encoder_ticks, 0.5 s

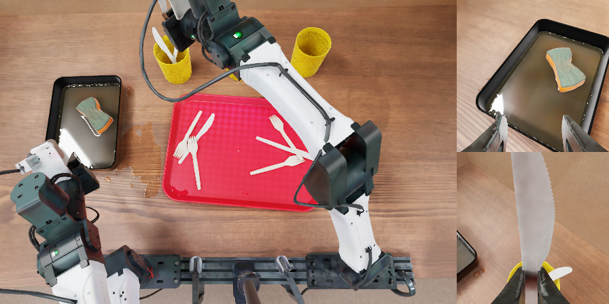R joints 37 130 128 -26 -7 -5, 511 146 271, 64 60 -47, 69 -72 1, 10. L joints 30 34 22 -18 1 1, 231 377 162, 76 41 -52, 47 -88 0, 41. Camera 55 30 790, 29 0 -96, -2 -100 -1
2465,3532,3505,1750,1970,1994,10,2388,2437,2295,1846,2062,2062,41

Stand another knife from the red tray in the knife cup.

2486,3655,3587,1786,2048,2049,0,2388,2437,2295,1846,2062,2062,41
